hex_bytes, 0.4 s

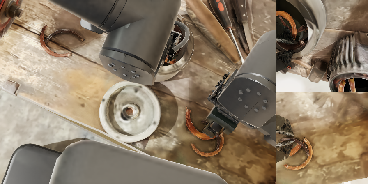R 322 824 88, 14 99 -10, -58 0 -81, 13. L 193 746 301, 35 81 46, 21 -55 81, 15. Camera 840, 17 97 19, 99 -17 0

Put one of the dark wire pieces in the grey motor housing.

80680C7637F7810831FFF7F180178281482B7F7BE6
